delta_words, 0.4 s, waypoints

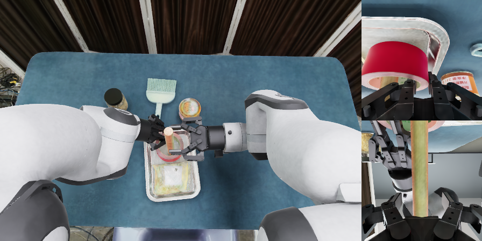R -19 679 201, -100 7 -2, 2 -1 -100, 66. L -41 806 256, 70 71 8, -12 0 99, 18. Camera 849, 1 93 36, 100 -1 0

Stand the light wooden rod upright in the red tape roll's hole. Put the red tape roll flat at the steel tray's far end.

R right 67 up 18 away 5 tipaway 0 open 1 L right 1 up 1 tipaway 0 open 15
